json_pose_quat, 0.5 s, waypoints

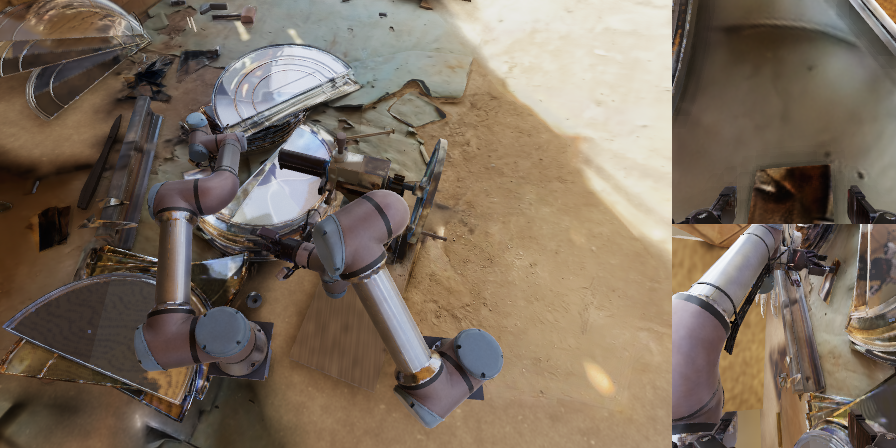R 331 315 328, 33 92 -23, -8 -21 -97, 88. L 823 650 32, 0 0 -100, -93 -37 0, 87. Camera -185 34 1357, 50 2 -87, 8 -100 2
{"right": {"position": [0.331, 0.315, 0.328], "rotation": [0.612, -0.772, 0.137, -0.105], "gripper": 0.088}, "left": {"position": [0.823, 0.650, 0.032], "rotation": [0.000, 0.828, -0.561, -0.002], "gripper": 0.087}}

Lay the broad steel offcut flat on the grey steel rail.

{"right": {"gripper": 0.087}, "left": {"position": [0.823, 0.650, 0.013], "rotation": [0.000, 0.824, -0.566, -0.002]}}
